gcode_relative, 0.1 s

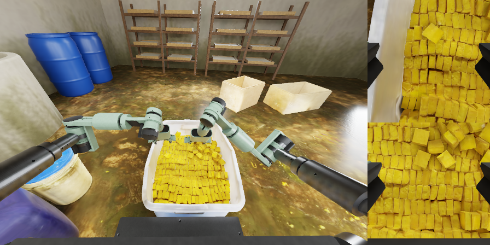R 623 -96 473, 50 0 -87, 0 -100 0, 73. L 624 105 473, 42 2 -91, 8 -100 1, 74. Base. Camera 102 -2 1027, 79 -2 -61, -1 -100 2

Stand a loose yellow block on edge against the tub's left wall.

T1 G91 G1 X0.0 Y0.0 Z0.0 A0.0 B0.0 C0.0 S75.0
T2 G91 G1 X0.0 Y0.0 Z0.0 A0.0 B0.0 C0.0 S75.4
M100 (base) 0.1 5.0 0.0
